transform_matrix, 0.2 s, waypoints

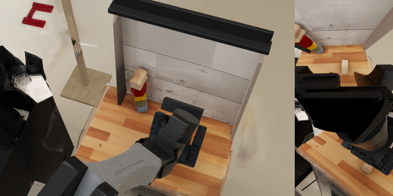R 267 -70 79, 70 -2 -72, -4 -100 -1, 74. Camera -167 -149 1018, 50 18 -85, 33 -95 0
matrix: 0.717 -0.038 0.696 0.267 -0.033 -0.999 -0.021 -0.070 0.696 -0.008 -0.718 0.079; gripper: 0.074

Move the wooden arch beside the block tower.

matrix: 0.723 -0.033 0.690 0.266 -0.032 -0.999 -0.015 -0.069 0.690 -0.011 -0.724 0.077
